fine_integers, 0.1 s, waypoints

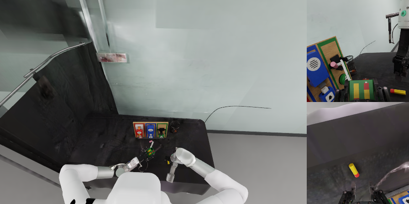R 367 -160 91, 23 20 -95, 15 96 23, 27. L 402 -21 150, 64 -77 5, -73 -63 -26, 52. Camera -41 -64 1186, 67 5 -74, 8 -100 1
36729,-15970,9093,2613,29020,3224,2731,40166,-2052,14962,16036,-10278,19172,5189

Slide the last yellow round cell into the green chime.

35861,-16901,5634,-2730,28720,423,2782,40203,-1989,14876,16035,-10247,19177,3650
